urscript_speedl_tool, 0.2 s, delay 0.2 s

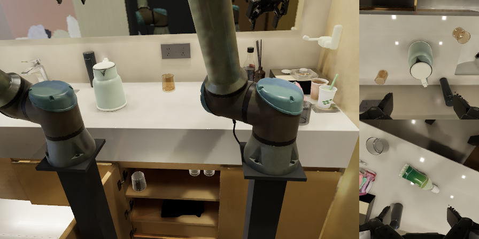R 303 193 995, -6 97 25, -97 0 -26, 88. L -404 69 1036, 3 87 49, -100 -2 9, 88. Camera 592, -3 50 87, 100 6 0

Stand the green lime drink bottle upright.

speedl(in_tool([-0.070, 0.021, 0.234, -0.02, 0.64, -0.93]), a=5) # right
rq_move(0) # right
speedl(in_tool([0.000, 0.000, 0.000, 0.00, 0.00, 0.00]), a=5) # left
rq_move(0) # left
